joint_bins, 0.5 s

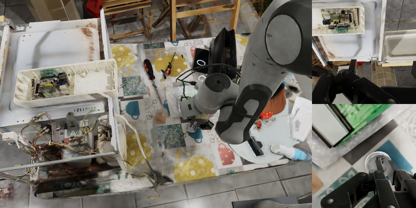R joints 14 46 -5 -136 -54 185 -76, 386 -217 33, 0 1 -100, -65 -76 0, 16. L joints 3 -62 8 -161 2 127 6, 352 402 582, 49 -2 -87, 0 100 -2, 89. Camera 65 10 904, 45 -8 -89, -9 -100 4

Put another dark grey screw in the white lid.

127 128 128 128 128 128 127 79 128 128 128 128 128 128 128 255
